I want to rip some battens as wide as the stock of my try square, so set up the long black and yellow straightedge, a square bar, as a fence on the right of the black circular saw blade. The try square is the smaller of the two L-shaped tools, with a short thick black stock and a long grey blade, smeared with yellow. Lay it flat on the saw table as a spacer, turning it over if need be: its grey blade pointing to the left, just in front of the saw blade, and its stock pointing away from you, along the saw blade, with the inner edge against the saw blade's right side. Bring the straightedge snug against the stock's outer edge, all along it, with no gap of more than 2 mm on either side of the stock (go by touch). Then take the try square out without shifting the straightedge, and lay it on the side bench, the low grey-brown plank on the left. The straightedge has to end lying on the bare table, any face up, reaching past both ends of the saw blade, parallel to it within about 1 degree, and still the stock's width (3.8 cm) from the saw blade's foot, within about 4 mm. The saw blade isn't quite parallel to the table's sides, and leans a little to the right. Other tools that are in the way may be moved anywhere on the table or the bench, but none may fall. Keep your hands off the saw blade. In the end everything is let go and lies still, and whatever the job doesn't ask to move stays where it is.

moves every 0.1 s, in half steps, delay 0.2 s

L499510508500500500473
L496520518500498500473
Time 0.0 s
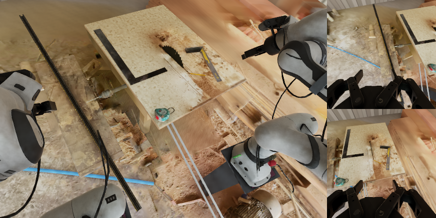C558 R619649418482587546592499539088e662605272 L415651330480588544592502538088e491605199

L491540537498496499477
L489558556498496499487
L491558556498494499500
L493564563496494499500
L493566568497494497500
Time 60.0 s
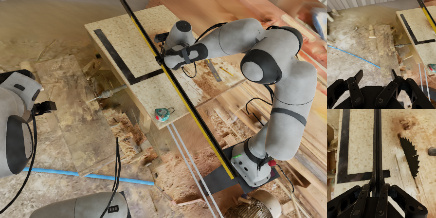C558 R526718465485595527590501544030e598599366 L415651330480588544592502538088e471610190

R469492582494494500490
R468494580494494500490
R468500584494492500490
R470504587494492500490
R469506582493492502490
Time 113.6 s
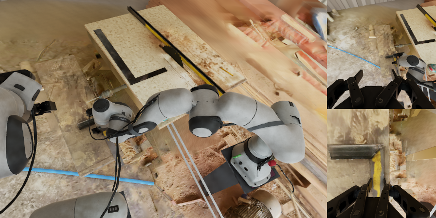C558 R448775370490599509586504551036e561657346 L415651329480588544592502538088e471610190

hold
R501498498498500499526
R501498498500500500526
R501498498500500500526
R503500499500500500519
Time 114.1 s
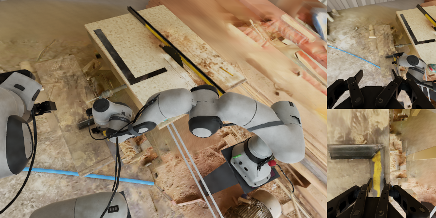C558 R448775370490599509586504551043e561657346 L415651329480588544592502538088e471610190

R504502499500500500510
R504502499
R504502499
R504502499
R503502499
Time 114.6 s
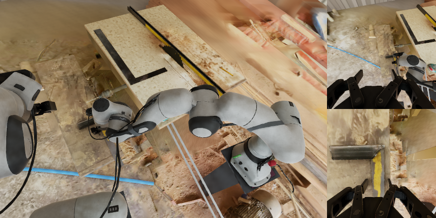C558 R448775370490599509586504551062e561657346 L415651329480588544592502538088e471610190

R503500499
hold
hold
hold
hold
hold
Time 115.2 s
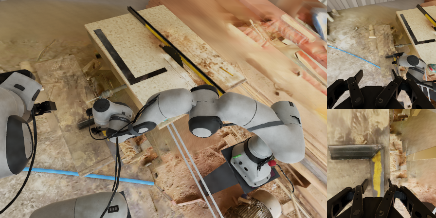C558 R448775370489599509586505551062e561656346 L415651329480588544592502538088e471610190

R503490499
R503484497
R508458496
R511434493
R529400491499500497526
R545376486499500497526
R562376486499500497524
R577384485499500497514
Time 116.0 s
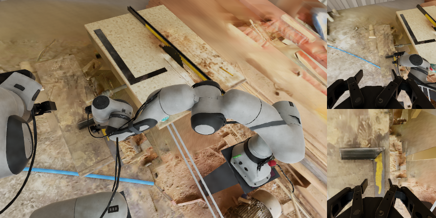C558 R448764369489599509586505551074e563646346 L415651329480588544592502538088e471610190

R575416486499500497506
R566444487
R546472491
R528490493
R512498496
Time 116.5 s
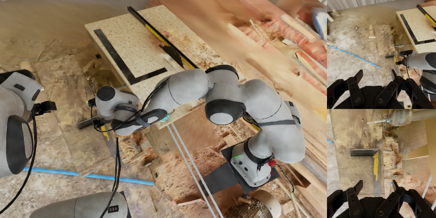C558 R458747368490599509586504551088e568626345 L415651329480588544592502538088e471610190

R503502497
hold
R495498496
R494496498
R495496496
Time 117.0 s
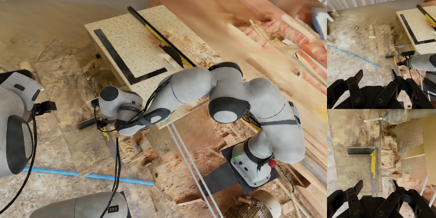C558 R460748367490599509586504551088e569623345 L415651329480588544592502538088e471610190

R497498497
R497498497
hold
hold
hold
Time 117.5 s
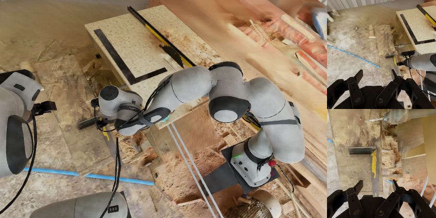C558 R460747367489599508586505551088e569623345 L415651329480588544592502538088e471610190

hold
hold
hold
hold
hold
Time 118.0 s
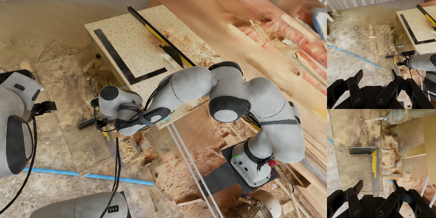C558 R459747367489599508586505551088e569623345 L415651329480588544592502538088e471610190

hold
hold
hold
hold
hold
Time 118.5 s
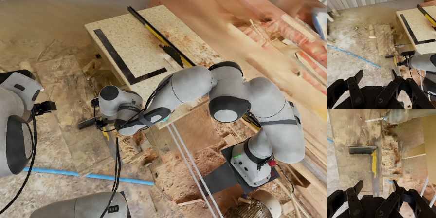C558 R459747367489599508586505551088e569623345 L415651329480588544592502538088e471610190

hold
hold
hold
hold
hold
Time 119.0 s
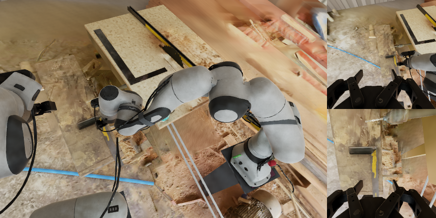C558 R459747367489599508586505551088e569623345 L415651329480588544592502538088e471610190

done
